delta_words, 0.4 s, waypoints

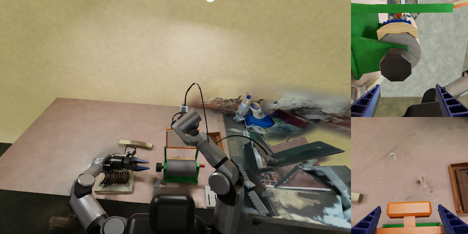R 65 732 638, 1 74 67, 100 0 -2, 75. L -151 951 499, 100 0 -3, 0 -100 0, 76. Camera 1077, 2 71 70, 100 -3 0

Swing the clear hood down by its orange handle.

R down 8 away 9 tipaway 0 open 1 L tipaway 0
